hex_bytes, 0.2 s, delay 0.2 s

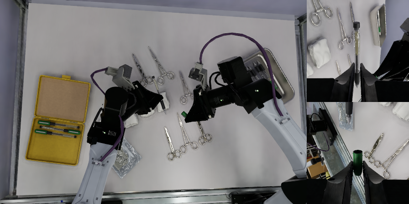R 206 703 25, -78 59 -22, 45 77 45, 15. L 104 705 91, 69 43 58, 51 -86 3, 7. Camera 850, 13 99 10, 99 -13 0

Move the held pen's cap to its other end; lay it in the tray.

800800800800800800FFF8037FF7FB7F080DD05FFF
